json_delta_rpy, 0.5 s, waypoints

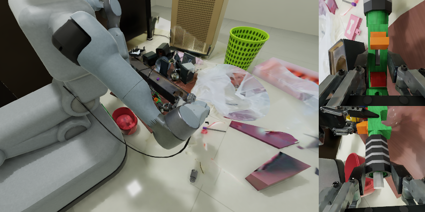R 332 -157 151, -15 81 -57, 55 -41 -73, 37. L 374 -61 132, 41 -63 -66, -73 21 -65, 26. Camera -97 -660 893, 43 53 -74, 77 -63 0

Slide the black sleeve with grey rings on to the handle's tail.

{"right": {"position": {"x": 6.1, "y": 13.3, "z": -1.4}, "rotation": {"roll": 0.3, "pitch": -0.1, "yaw": 0.0}, "grip": 0.00}, "left": {"position": {"x": -0.6, "y": -1.8, "z": 0.8}, "rotation": {"roll": -0.2, "pitch": 0.1, "yaw": -0.1}, "grip": 0.00}}
